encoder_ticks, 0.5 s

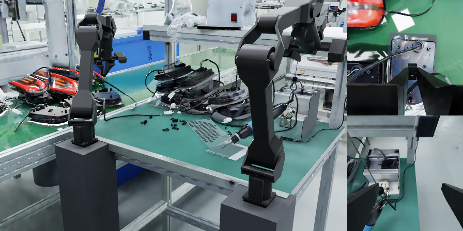R joints 0 69 75 -45 1 0, 350 -314 291, 78 -2 -62, -2 -100 0, 85. L joints 33 120 111 -64 -10 -30, 379 588 133, 14 31 -94, 90 -43 0, 10. Camera -777 -592 489, 78 54 -32, 57 -82 0
2045,2833,2902,1540,2054,2053,85,2421,3408,3306,1318,1930,1705,10

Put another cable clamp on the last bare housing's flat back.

2045,2833,2902,1540,2054,2053,85,2441,3494,3305,1343,1967,1683,6
